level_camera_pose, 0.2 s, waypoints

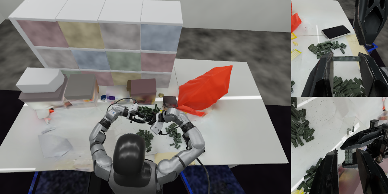R 22 836 385, -70 71 9, -65 -69 33, 23. L 5 858 410, 93 27 -24, -20 -18 -96, 32. Camera 1073, 1 83 56, 100 -1 0
R505709346430571509435431533023 L501715353593527476480482404032

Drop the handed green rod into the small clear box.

R505709346430571509435431533024 L476733372586547521532484407000
